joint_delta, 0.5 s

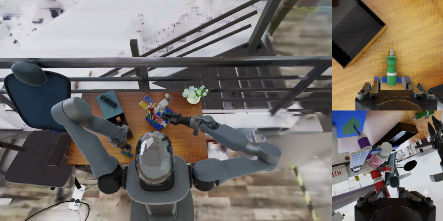R joints -1 16 -53 119 -96 2 23, 413 -25 247, 34 92 -20, -86 39 34, 22. L joints 102 66 -34 -135 -147 12 -16, 252 232 55, -1 0 -100, -37 -93 0, 44. Camera -157 -35 1370, 48 -1 -88, -2 -100 0

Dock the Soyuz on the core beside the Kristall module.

R500500500500500500500501 L561488485521514474477501
